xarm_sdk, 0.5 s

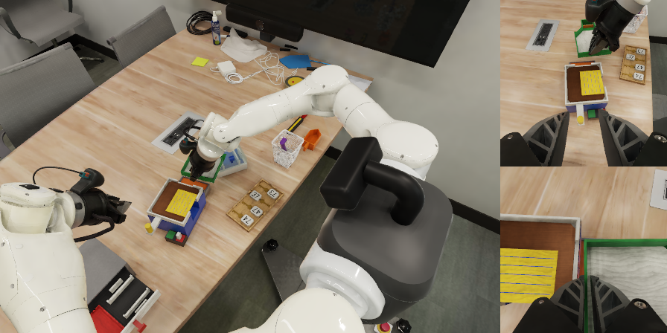R 521 -95 142, 42 13 -90, 31 -95 1, 3. L 508 161 315, 11 -64 -76, -99 -16 0, 30. Camera 31 322 956, 34 -52 -78, -83 -56 1
right.set_servo_cartesian([521.0, -95.2, 141.7, 179.7, -26.4, 18.0])
right.set_gripper_position(26)
left.set_servo_cartesian([507.9, 161.1, 315.3, 180.0, -40.2, -80.5])
left.set_gripper_position(279)

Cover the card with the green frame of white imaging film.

right.set_servo_cartesian([522.8, -14.4, 142.0, 179.7, -26.4, 17.1])
right.set_gripper_position(0)
left.set_servo_cartesian([507.8, 161.0, 315.3, 180.1, -40.3, -80.6])
left.set_gripper_position(280)
